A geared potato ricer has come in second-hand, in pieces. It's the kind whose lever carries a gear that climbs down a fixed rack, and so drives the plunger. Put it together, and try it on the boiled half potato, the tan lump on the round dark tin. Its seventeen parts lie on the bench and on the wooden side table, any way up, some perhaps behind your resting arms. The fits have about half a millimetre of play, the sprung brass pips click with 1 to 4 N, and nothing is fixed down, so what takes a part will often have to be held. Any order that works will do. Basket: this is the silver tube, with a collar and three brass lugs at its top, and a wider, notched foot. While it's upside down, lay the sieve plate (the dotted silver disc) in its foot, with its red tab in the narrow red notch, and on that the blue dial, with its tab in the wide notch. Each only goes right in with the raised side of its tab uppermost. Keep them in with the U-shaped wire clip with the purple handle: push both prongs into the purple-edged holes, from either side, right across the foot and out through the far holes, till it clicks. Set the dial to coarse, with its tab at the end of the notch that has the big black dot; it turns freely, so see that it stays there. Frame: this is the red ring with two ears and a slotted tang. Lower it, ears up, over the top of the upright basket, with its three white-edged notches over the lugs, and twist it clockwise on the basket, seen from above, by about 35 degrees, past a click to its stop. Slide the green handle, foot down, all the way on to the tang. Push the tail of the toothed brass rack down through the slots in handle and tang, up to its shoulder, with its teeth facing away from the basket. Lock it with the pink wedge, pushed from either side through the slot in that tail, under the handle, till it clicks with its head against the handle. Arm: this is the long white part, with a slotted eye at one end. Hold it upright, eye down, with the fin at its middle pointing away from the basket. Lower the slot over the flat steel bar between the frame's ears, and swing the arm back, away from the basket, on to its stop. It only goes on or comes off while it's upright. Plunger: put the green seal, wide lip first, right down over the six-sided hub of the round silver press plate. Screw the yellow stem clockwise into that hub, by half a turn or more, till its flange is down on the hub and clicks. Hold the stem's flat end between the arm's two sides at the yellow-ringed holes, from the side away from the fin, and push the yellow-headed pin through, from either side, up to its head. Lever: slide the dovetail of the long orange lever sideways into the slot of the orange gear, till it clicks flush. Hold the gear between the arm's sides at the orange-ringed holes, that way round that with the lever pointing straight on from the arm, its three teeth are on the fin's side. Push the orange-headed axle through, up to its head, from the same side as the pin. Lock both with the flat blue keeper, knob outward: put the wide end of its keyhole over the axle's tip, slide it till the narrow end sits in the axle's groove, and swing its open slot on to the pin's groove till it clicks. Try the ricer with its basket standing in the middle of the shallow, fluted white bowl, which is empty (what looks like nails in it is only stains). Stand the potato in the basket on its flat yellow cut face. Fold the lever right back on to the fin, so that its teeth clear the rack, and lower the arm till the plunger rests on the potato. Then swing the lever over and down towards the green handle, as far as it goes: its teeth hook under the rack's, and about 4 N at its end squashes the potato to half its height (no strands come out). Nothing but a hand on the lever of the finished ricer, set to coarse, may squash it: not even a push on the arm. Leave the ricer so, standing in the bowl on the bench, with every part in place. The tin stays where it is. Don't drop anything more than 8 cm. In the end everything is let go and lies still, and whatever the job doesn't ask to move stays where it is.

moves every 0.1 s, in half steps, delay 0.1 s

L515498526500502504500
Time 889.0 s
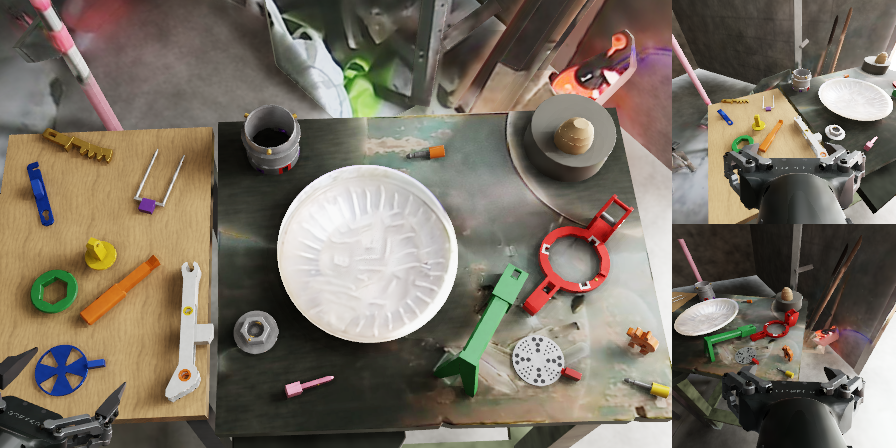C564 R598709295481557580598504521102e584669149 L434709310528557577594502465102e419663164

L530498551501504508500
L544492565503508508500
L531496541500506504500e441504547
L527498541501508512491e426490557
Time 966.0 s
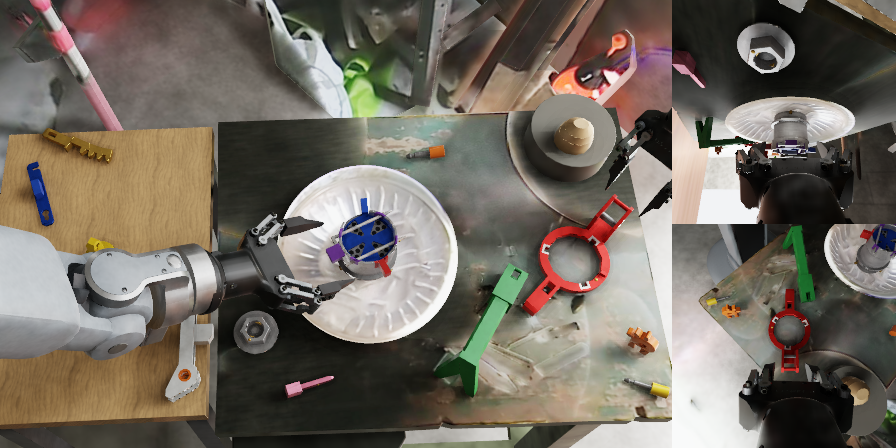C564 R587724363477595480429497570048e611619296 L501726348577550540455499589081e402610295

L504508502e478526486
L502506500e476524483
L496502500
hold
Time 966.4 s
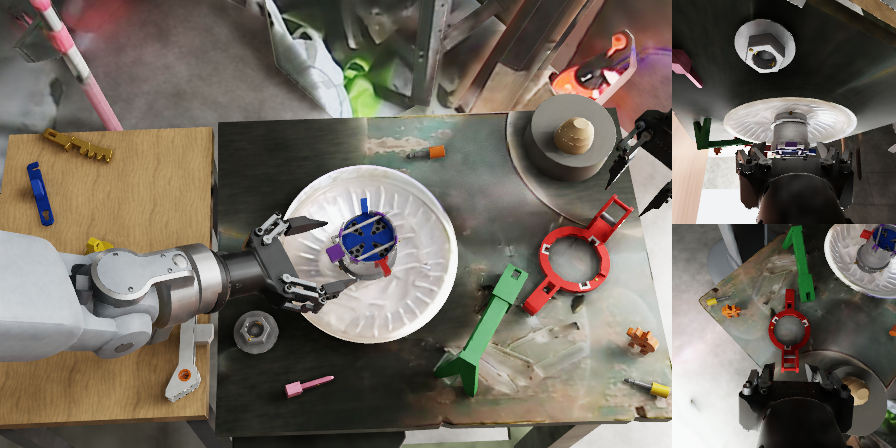C564 R587724363477595480429497570048e611619296 L502726349577550540455499589081e400613294

hold
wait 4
R496514496502500498500 L513514505502500500500
R491526493 L521524510504500500500
R493526489 L519520510e500536504
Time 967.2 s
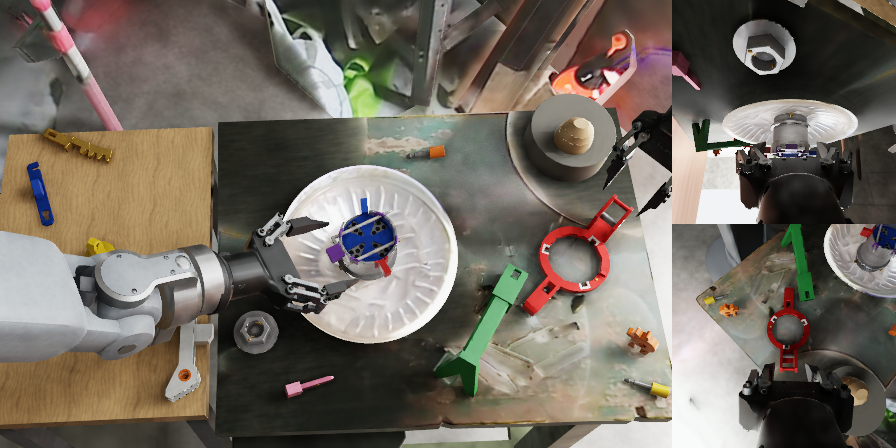C564 R586726363477596481428497570048e611620296 L504729349577550540455498589081e400615295

R499524492 L514514513e491534493
R499520494 L512512515
R499518494 L513512511502500502500
R500512496 L509508507
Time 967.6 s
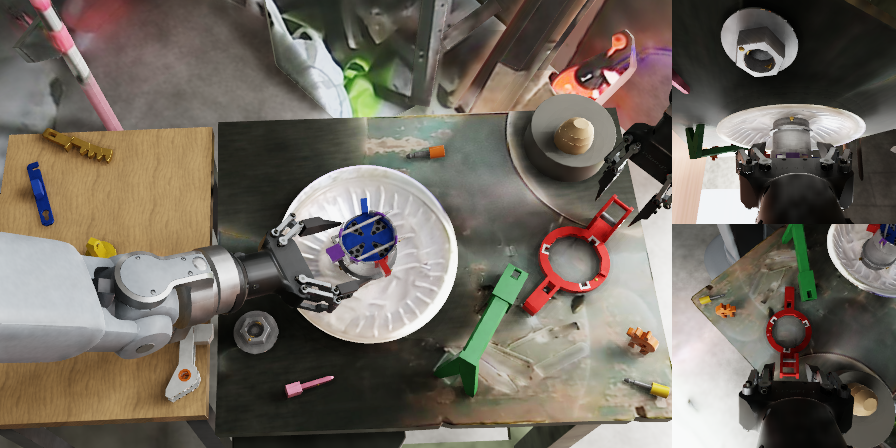C564 R585729362477595481429497570048e611621296 L507731351577549541455497589081e401620295

R500512496 L508506503e489522491
R500512496 L509506505e486526487
R500514496 L507506507
R500514496 L507504507
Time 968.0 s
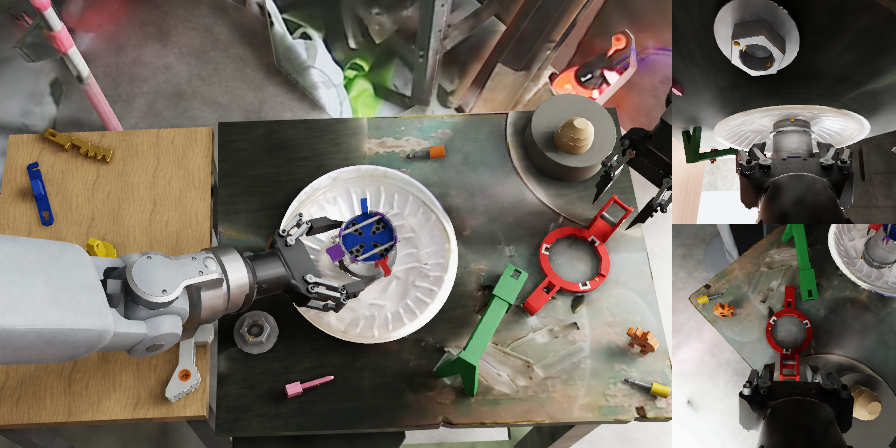C564 R585731362477595481428497570048e611622296 L508733352577550541455496589081e400623295

R500512496 L507506505
R500510498 L507504505e498516496
R502508498 L504504504e495514495
R502506498e507508495
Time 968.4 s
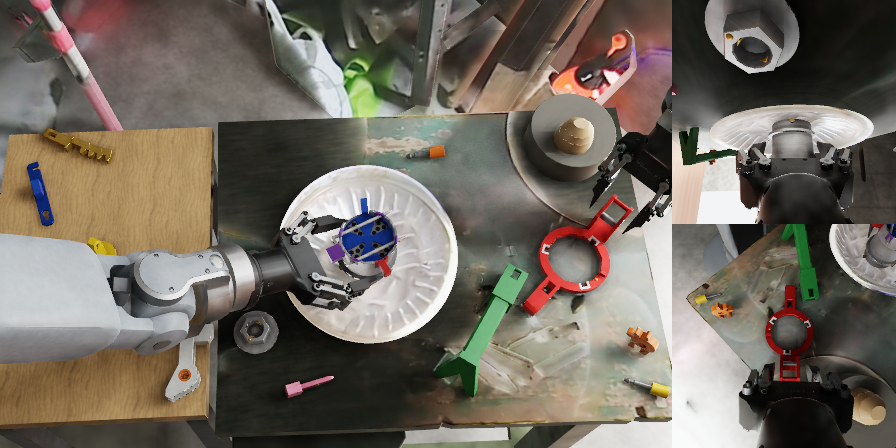C564 R584733361477595481428497570048e611623296 L510733352577550541455496589081e401625295

R504502500500502498460 L500500502500498500460
R500500500500502500460 L500500502500498500460
R500500498500500500463 L500500500500500498460
R500500498500500500471 L500500498500500498460
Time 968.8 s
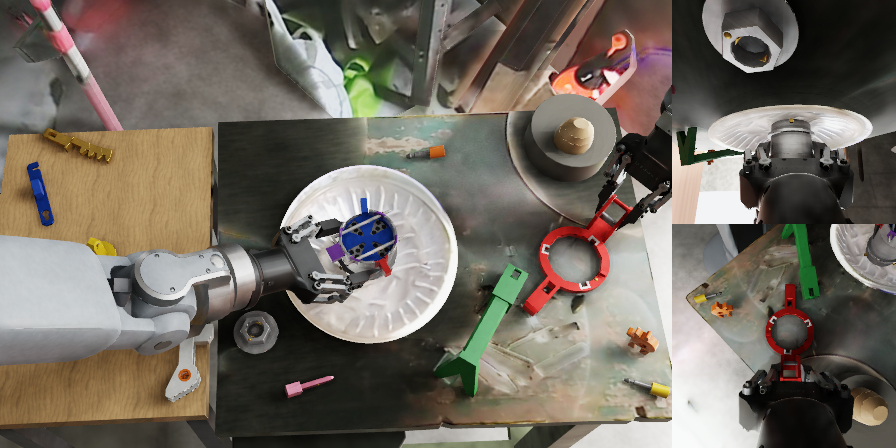C564 R585733361478596481429498570030e611623296 L510733353577549541455496589066e400625295

R500502500500502500471 L500500500500500500460
R500502500500502500471 L500500500500500500460
hold
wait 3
R504484496 L500478500
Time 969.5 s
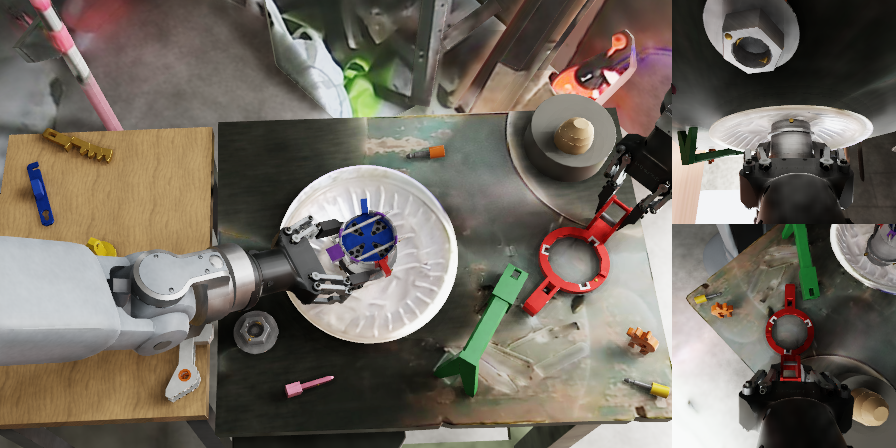C564 R585733361478596481429498570030e612622295 L510733353577549541455496589066e399624294

R507466489 L500454500
R505436491 L502428502497494494490
R498418496500500502490 L504420498491490491490
R494442501 L503440492484484484490
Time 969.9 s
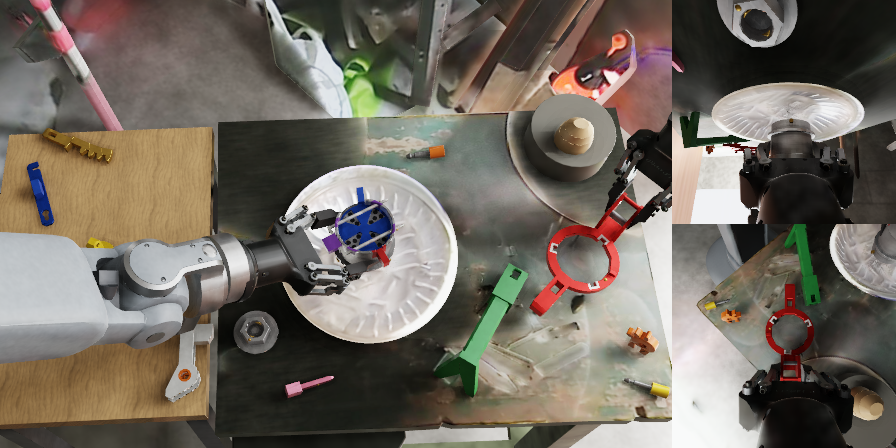C564 R586723359477595480429498571030e615618293 L508723353576550542451501587066e395621290

R498476502 L505458491481480478490e468512465
L499474488479478476490e472522467
L499474488479476476490
L499472490479478476490
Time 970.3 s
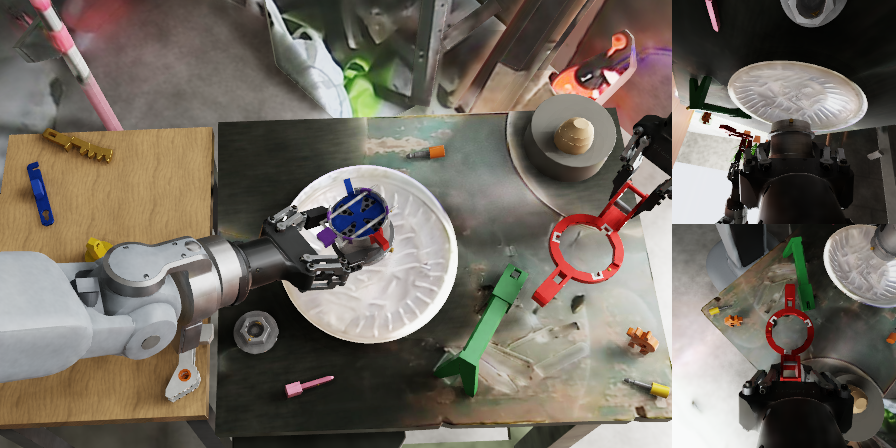C564 R585720360477595481429497571030e616616292 L507717351576544548439521576066e390622284

L501472488479478474490
L497472490481478474490
L498474486479480474490
L497472488479480474490
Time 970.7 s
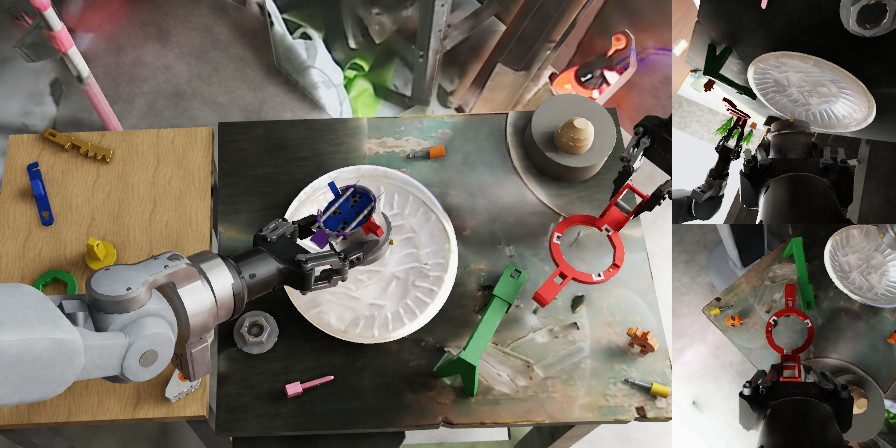C564 R585720359477595481429497571030e617616292 L506713349575539554433544561066e386624279

L497472490481480474490
L497472488481480472490e480522466
L496474486481480472490e480522466
L495474489481480472490
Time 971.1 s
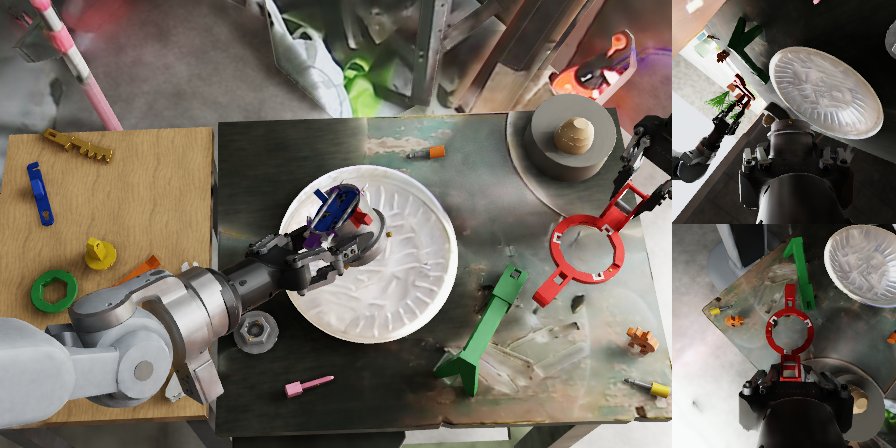C564 R585720359477595481429497571030e617615292 L504708347573534560436564542066e383627273

L496474486480482470490
L494476487480484470490
Re494490503 L493478489482484470490
Re493490505 L493476491482482470490
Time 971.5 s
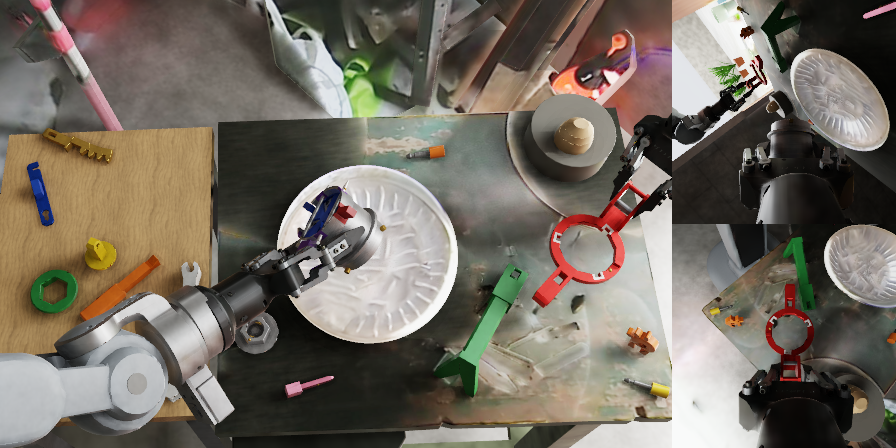C564 R585720359476595481430497571030e616615292 L502704345571528564447581524066e380629268

L492478487480484470490e489518471
L494478487482486470490e488518469
L493480489482484470490
L495482489482484468490
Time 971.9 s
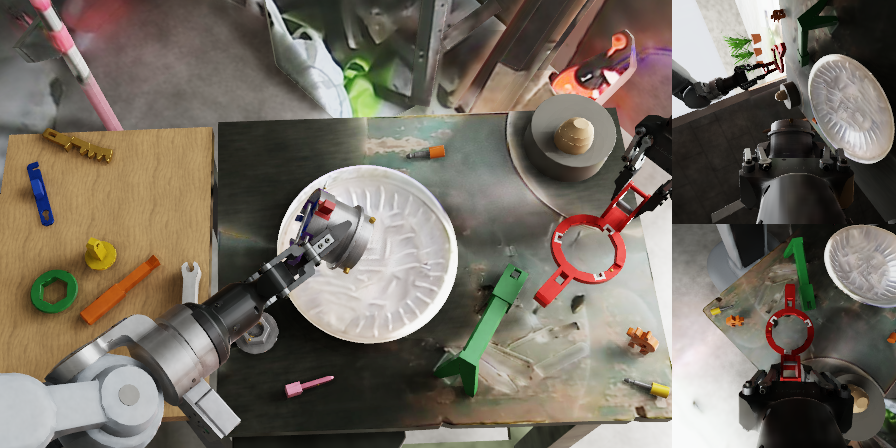C564 R586720359477595481429497571030e616614293 L500701343568522570464593506066e378632264

L494482487482486468490
L492486487482488468490
L492484487484488468490
R477480495497506508490 L495488491487490471490
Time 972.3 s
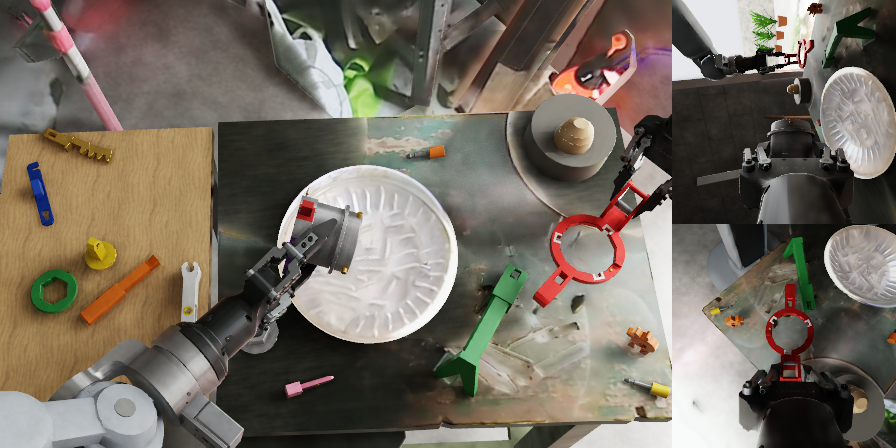C564 R585720359477595481429497571030e616614292 L498699341565516574487599490066e378634261

R456460489496514515490 L497490490489492477490
R450446488496516517490 L495490493490492479490e496512486
R471464491497508510490 L499492494492496487490e496510486
R467468490495508511490 L500492496494496485490
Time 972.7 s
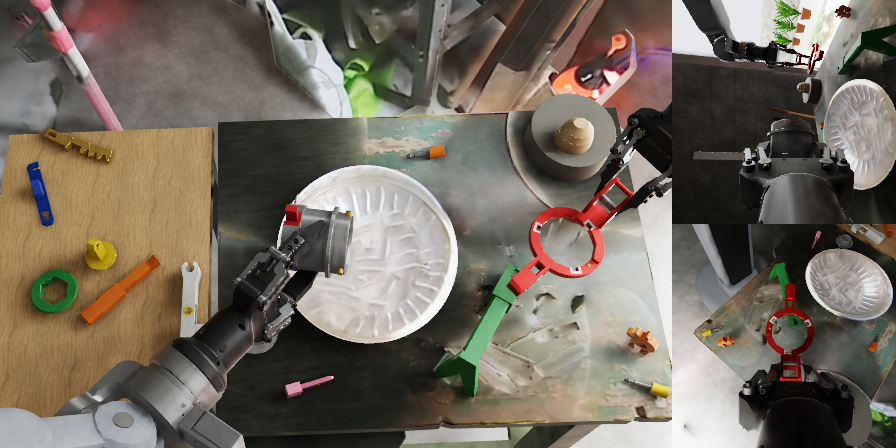C564 R577712357466592480436493576030e619611290 L497698339563513576501598482066e377635260

R452464483493512513490 L497492494492494479490
R442454483494514515490 L497494492490494479490
R460468488497508510490 L500494496494496487490
R462470488495508511490 L502492496494496485490
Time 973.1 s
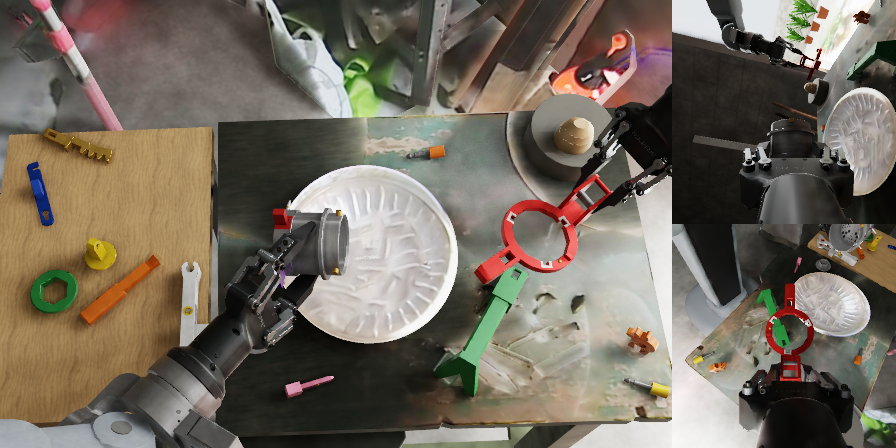C564 R568706354457588480443491581030e621610288 L495697339561510578514596477066e377637259

R450466484493512513490 L499494494492496479490
R439458481494512515490 L499494492491496477490
R458470487497506510490 L500496496494496487490
R456474487495506511490 L500496496494496485490
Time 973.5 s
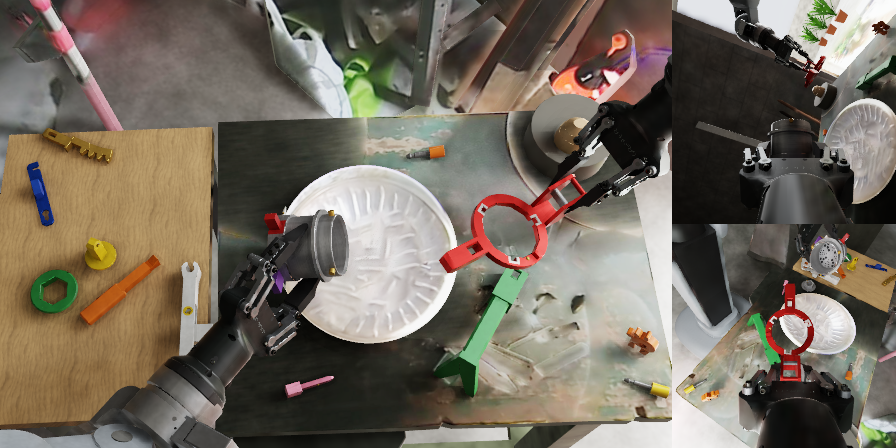C564 R558699351448583479449490586030e623608287 L494697337560507580527592472066e377638258

R444470484493510513490e504488496 L498492496493496479490
R433464482492512515490e505486493 L499496494491496477490
R460478486495508509490 L498498498494496487490
R460482485493508511490 L500498496494498485490
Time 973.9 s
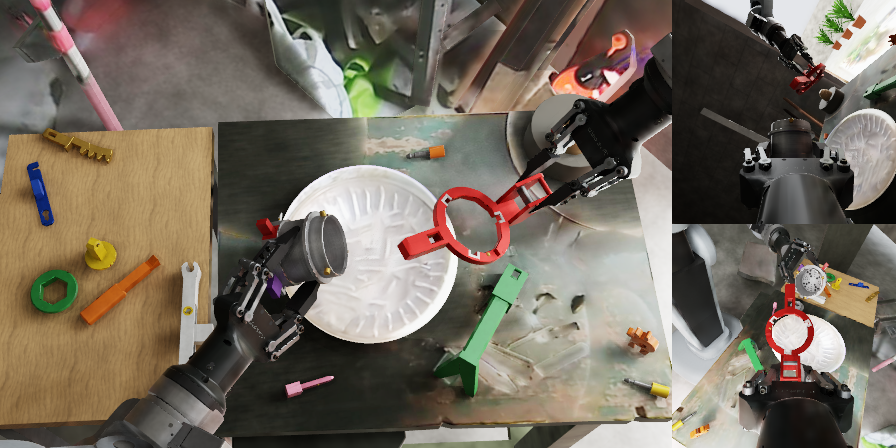C564 R547694348440577479456490589030e624607286 L494696336558504582539586468066e378639258

R446476482492510515490 L498496496493496479490
R433472480490510517490 L498498496491496477490
R454484483493508511490 L500498498494498485490
R454486483493508511490 L498498498494496485490e501514494
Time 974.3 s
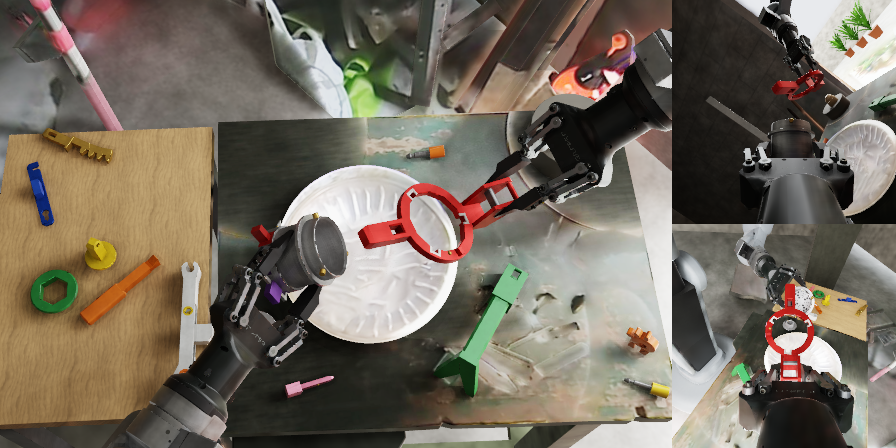C564 R537690345432570480463491593030e625608285 L493696336556500583551579465066e378641258

R441482481490512517490 L498498496493496479490e503520494
R431482478486512520490 L497498494491496475490
R433494476484512520490 L496500496491496471490
R435500479486510520490 L498500496491496471490
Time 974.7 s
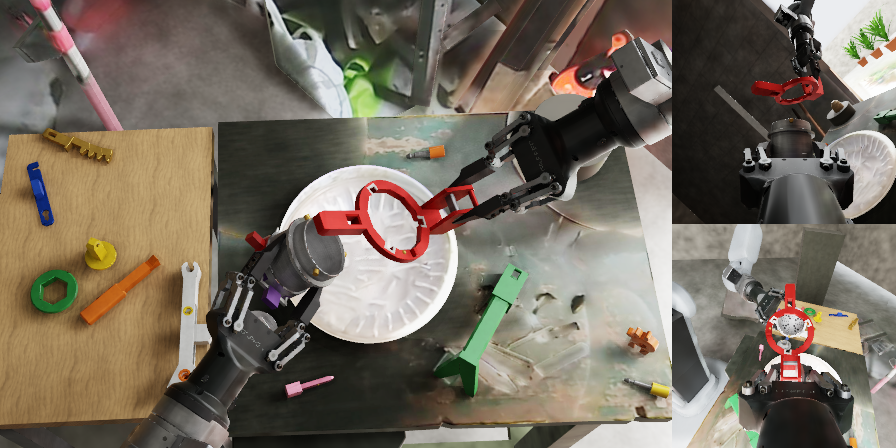C564 R524686342422559481473495596030e626611284 L492696335553496585565566462066e379644258

R450504482490508515490e508542499 L498502498493496479490
R466514488495504507490e504536502 L500500500497498490490
R473518493
R477520495
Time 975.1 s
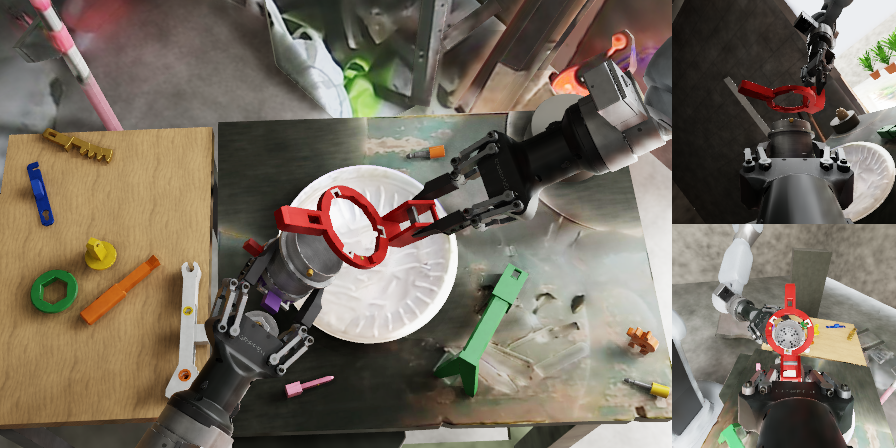C564 R517689340417553481477498597030e626616285 L491697334551494586571559461066e380646258

R485510496 L502496500
R489508495 L502496500
R490510497
R487512495
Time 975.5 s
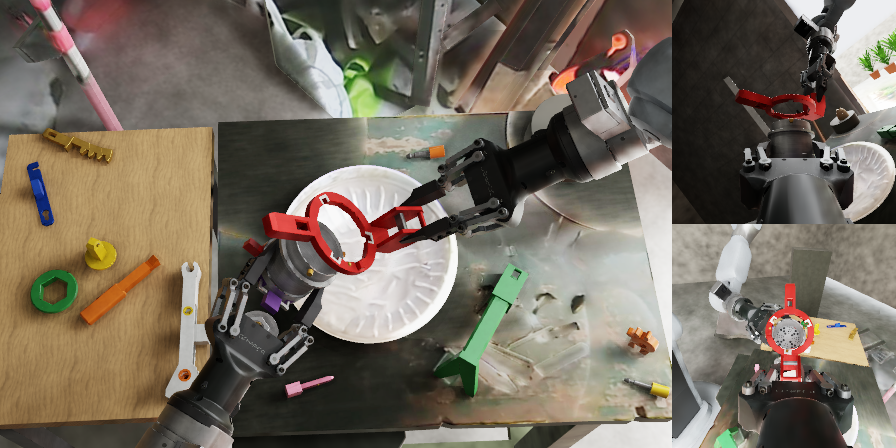C564 R514691339417553481477497597030e625618286 L491696334551494586571559461066e380646258

R490510497
R492510497
R492510497
R492510497
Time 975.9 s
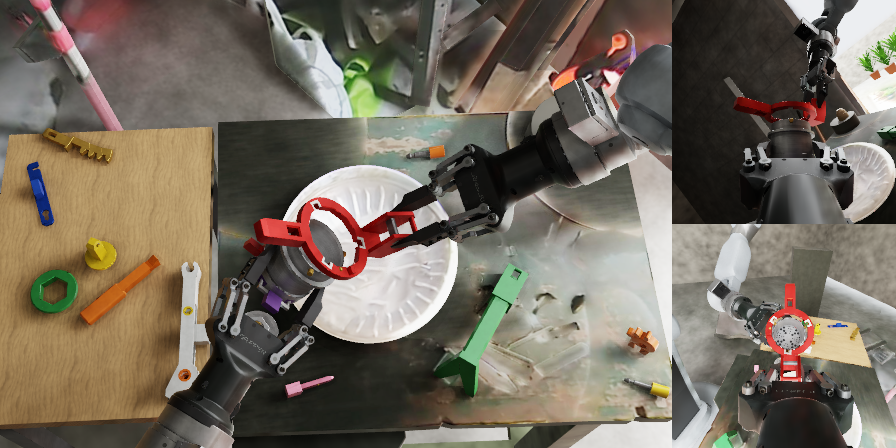C564 R512693339417553481477497597030e624619287 L491696334551494586571558461066e380646258

R494508497
R498504498
hold
hold
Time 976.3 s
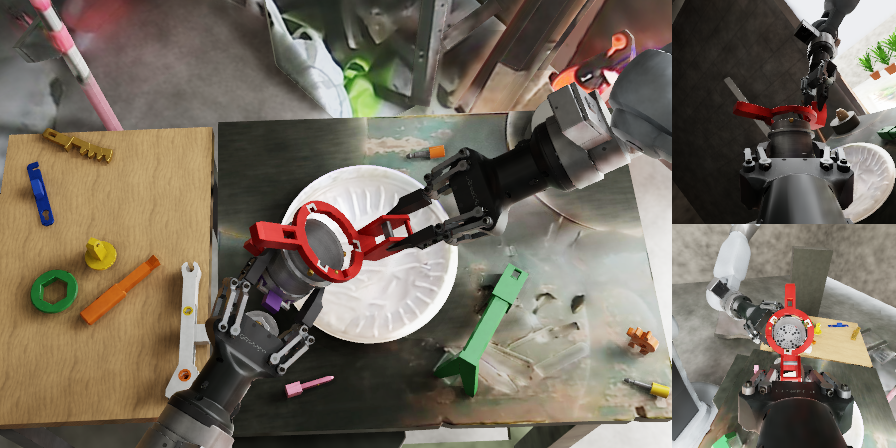C564 R511694338417553481476498597030e623619287 L492696334551494586571558461066e380646258

hold
R498504498
R494508499498498502490
R492510499
R492508499
R494504501
R492506499
